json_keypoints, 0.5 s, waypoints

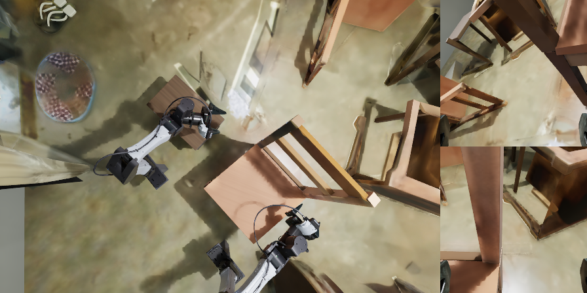R 451 -307 574, 91 1 -42, 6 -99 10, 98. L 414 242 556, 69 -65 -32, -67 -39 -63, 98. Camera 289 88 1667, 5 6 -100, 77 -63 0
{"right": {"points": [342.1, -308.5, 623.7, 447.7, -248.3, 567.7, 454.8, -365.7, 579.8]}, "left": {"points": [331.9, 320.7, 594.3, 374.6, 219.2, 518.3, 453.7, 265.3, 593.2]}}

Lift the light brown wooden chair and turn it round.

{"right": {"points": [355.2, -286.4, 558.6, 470.6, -225.3, 529.6, 474.1, -343.3, 536.0]}, "left": {"points": [365.2, 263.8, 491.8, 385.9, 152.1, 421.2, 434.0, 155.3, 529.1]}}
